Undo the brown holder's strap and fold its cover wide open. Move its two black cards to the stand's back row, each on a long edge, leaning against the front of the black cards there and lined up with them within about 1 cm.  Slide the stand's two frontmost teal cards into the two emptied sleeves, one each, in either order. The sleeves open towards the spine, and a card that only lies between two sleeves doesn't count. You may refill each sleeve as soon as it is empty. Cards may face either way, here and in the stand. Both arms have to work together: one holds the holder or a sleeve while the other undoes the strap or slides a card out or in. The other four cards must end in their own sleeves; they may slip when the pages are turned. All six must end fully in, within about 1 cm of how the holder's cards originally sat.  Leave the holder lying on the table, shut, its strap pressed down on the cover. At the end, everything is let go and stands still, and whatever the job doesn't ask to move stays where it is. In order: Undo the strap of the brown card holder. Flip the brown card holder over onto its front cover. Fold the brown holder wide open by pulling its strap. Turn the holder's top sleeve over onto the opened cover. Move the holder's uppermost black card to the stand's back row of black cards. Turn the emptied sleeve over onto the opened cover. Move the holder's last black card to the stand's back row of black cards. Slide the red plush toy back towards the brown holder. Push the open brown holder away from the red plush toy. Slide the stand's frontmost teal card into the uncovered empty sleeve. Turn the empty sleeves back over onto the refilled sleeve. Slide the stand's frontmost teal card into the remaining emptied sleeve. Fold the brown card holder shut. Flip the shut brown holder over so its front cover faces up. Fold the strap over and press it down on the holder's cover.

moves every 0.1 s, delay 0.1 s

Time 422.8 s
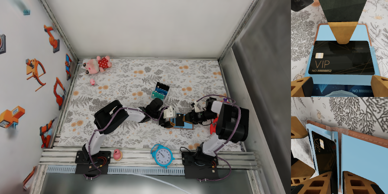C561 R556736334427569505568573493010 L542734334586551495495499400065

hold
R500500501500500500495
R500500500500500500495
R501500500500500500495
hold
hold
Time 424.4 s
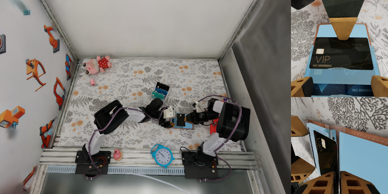C561 R558736334425566506566575492004 L541735334586551495495498400065

R523497498500499497500 L502498501
R524496495499498497500 L502498501
R522496493498497497500 L502498501
R517497492498497497500 L502498501
R515490491497497497500 L502498501
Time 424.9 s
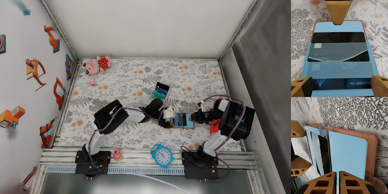C561 R566735335426567508567574493002 L541735334586551495495498400065

R515484491497497498500 L501498501
R513485493497497498500 L501498501
R509490493498497498500 L501498501
R505494491497497498500 L501498501
R504496491497497498500 L501498501
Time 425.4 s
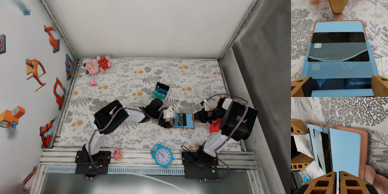C561 R568732335426567507566574493002 L541735334586551495495498400065

R505496493498498498500 L501498501
R505497494498498498500 L501498501
R505497494498498498500 L501498501
R505497494498498498500 L501498501
R505497494498498498500 L501498501
R505497494498498497500 L501498501
R505497495498499497500 L501498501
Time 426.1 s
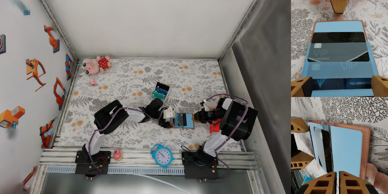C561 R568732334426567506567574493002 L541735334586551495495498400065

R505497496 L501498501
R504497497 L501498501
R504496497 L501498501
R504496497 L501498501
R504496497 L501498501
R504496497 L501498501
R504496497 L501498501
R504496497 L501499501
R503496498 L501499501
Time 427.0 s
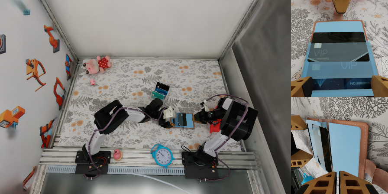C561 R569732333426568505567574492002 L541735334586551495495498400065

R502497500 L501499501
R502497501 L501499501
R501497501 L501499501
R501497501 L501499501
R501498501 L501498501
R501498501 L501499501
R501498501 L501499501
R501498501
R501498501
R501498501 L501498501
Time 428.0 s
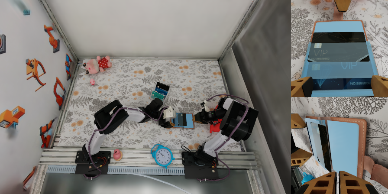C561 R569731333427568504568573492002 L541735334586551495495498400065

R501498501
hold
hold
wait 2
R493503503501499500514 L501500500
R487505505501498500509 L501502500
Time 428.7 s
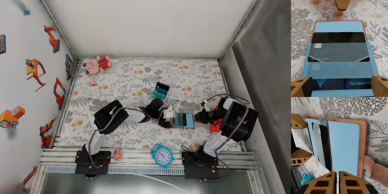C561 R570731333427569505568573492007 L542735334586551494495498400065

R483507507 L500502500
R485507506 L500502500
R487508505 L500502500
R487508503 L500503500
R485508502 L500503500
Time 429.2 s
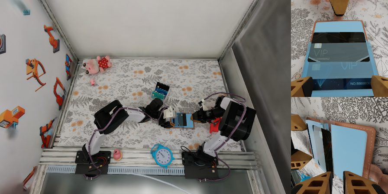C561 R566732334429570503570571494012 L542735334586551494495498400065

R485507502 L500502500
R486508503 L500502500
R486508504502501503500 L500502500
R487507504502501503500 L500502500
R489506504502501503500 L500503500
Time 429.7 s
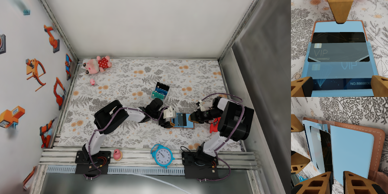C561 R564734334429571502571571495012 L542735334586551494495498400065

R490505503501502503500 L500502500
R491504502501502503500 L500503500
R491503501500501504500 L500502500
R491502501501501504500 L500502500
R491502501501501504500 L500502500
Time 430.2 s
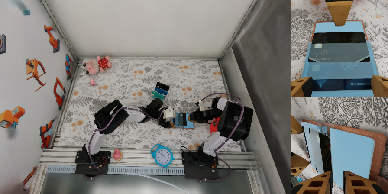C561 R564735334430571503571570495012 L542735334586551495495499400065

R491502501500501504500 L500502499
R491502501500501504500 L500502500
R491503501500501504500 L500502499
R491502501500501504500 L500502499
R491502501500501504500 L500502499
R491502501500501504500 L500502499
R491502501500501504500 L500502500
R489504501500502504500 L499502499
R489505501500502503500 L499502499
R492505501 L499502499
R495503502 L499502499
R497502502 L499502499
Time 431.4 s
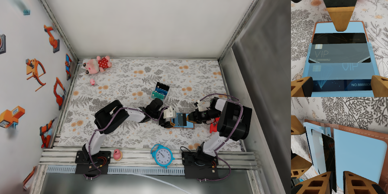C561 R561735335428570503569572494012 L542735334586550495495499400065

R497502501 L499502499
R497502501 L499502499
R497502500 L499502499
R497502500 L499502499
R497502500 L499502499
R497501500 L499502499
R497501500 L499502499
R497502500 L499502499
R497501500 L498502500
R497501500 L498502500
R497501500 L498502499
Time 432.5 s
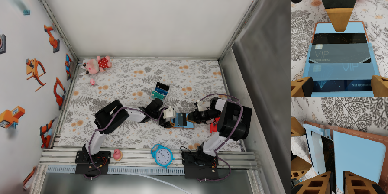C561 R561736335428569504569572494012 L542735334586550495495499400065

R497502500 L499502499
R497501500 L499502499
R498501500 L499502499
L499502499
L499502499
L499502499
L498502500
L498502500
L499502499
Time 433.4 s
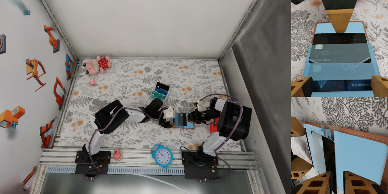C561 R561736335428569504569572494012 L542735334586550495495499400065

L499502499
L499502499
R497501500 L499501500
R494502500 L500501500
R493502500 L501501500500500500500
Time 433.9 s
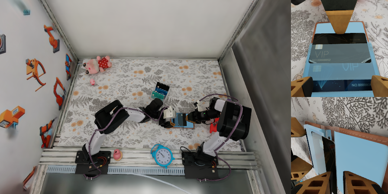C561 R560736335428569504569573494012 L542735334586550495495499400065

R496500501
R499499502
R501499502
R501499502
R501499502
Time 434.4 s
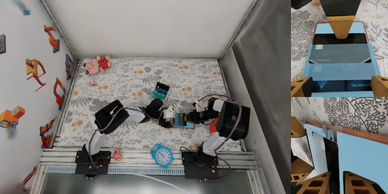C561 R558737334427568504568573493012 L542735334587550495495499400065

R501499502
hold
hold
hold
hold
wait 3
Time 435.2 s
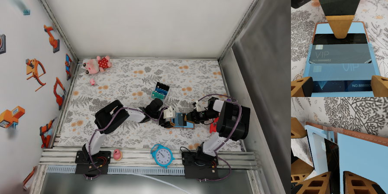C561 R559736335427569504568573494012 L542735334587550495495499400065

hold
R500501499499500500495
R500501499499500501495
R500501499499500500495
R500501499499500500495
R500501499499500500495
R500502499499500500495
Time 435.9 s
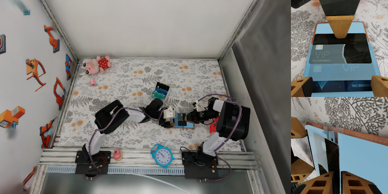C561 R558736335427569504568573494006 L542735334587550495495499400065

R500502499499500500507
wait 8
R503501499500502500500
R506500500500503500500
R506500500500503500500
R506500499500504500500
R509500498500505500500
R510500498500506500500
R512500498499506499500
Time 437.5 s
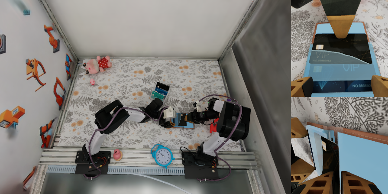C561 R559736335426567506566574492007 L542735334587550495495499400065

R511500499500504498500
R510501499500503497500
R509501499500502497500
R509501499500502497500
R509500499500502497500
R509500499500502497500
R509501499500502497500
R509501499500502497500
R509501499500502497500
R509501499500502497500
R509500499500502497500
